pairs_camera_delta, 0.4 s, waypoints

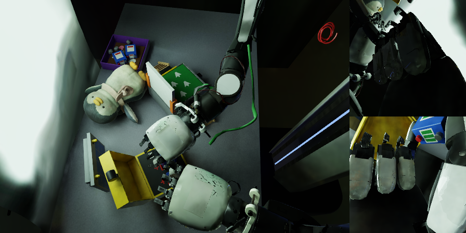R -19 102 609, 7 80 60, 85 -37 38, 38, tips 41 104 69, 45 40 75, 24 75 5, 38 73 -10, 51 70 -25. L 24 137 480, -6 -35 93, -92 -33 -19, 35, tips 34 -100 76, 37 -39 78, 22 -73 12, 37 -72 -1, 51 -71 -14. Camera 678, 0 -46 -89

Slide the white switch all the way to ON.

R: position x=+2 y=+14 z=+3 rotation rx=+12.8 ry=+3.5 rz=+0.3 grip=-38 thumb thumb_x=+0 thumb_y=+0 thumb_z=+0 little little_x=+0 little_y=+0 little_z=+0 | L: position x=+0 y=+0 z=+0 rotation rx=+0.1 ry=+0.0 rz=-0.1 grip=+6 thumb thumb_x=+0 thumb_y=+1 thumb_z=+0 index index_x=+0 index_y=+0 index_z=+0
